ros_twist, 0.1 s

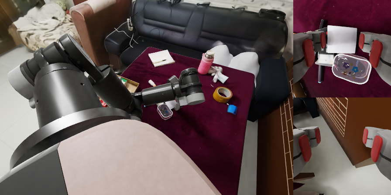R 538 -417 40, 75 -1 -66, -1 -100 1, 106. L 470 435 39, 22 31 -93, 5 -95 -30, 86. Base. Head 58 52. Camera 42 66 776, 33 52 -79, 85 -53 0

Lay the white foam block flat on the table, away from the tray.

right_twist: {linear: {x: 0.000, y: 0.000, z: 0.000}, angular: {x: 0.00, y: 0.00, z: 0.00}}
right_gripper: {position: 0.106}
left_twist: {linear: {x: -0.020, y: 0.002, z: -0.026}, angular: {x: 0.02, y: 0.07, z: -0.03}}
left_gripper: {position: 0.086}
cmd_vel: {linear: {x: 0.000, y: 0.000}, angular: {z: 0.00}}
head: {pan: 0.00, tilt: 0.00}
